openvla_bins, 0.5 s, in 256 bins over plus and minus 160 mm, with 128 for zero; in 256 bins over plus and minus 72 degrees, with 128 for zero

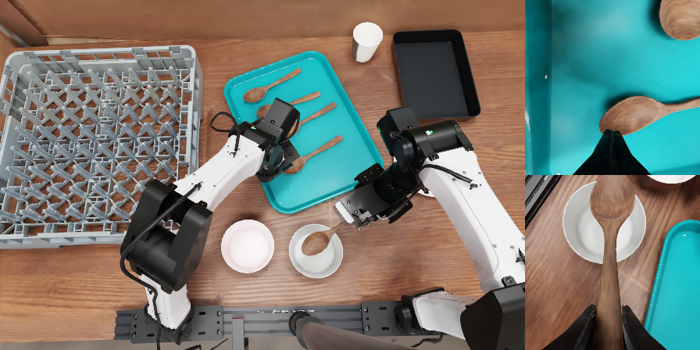R 191 73 742, -33 49 81, -57 -79 24, 15. L 45 -26 896, 26 14 96, 80 -58 -14, 0. Camera 891, -3 -34 -94

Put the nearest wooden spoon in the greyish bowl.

128 134 141 126 129 127 0 128 128 128 128 128 128 0
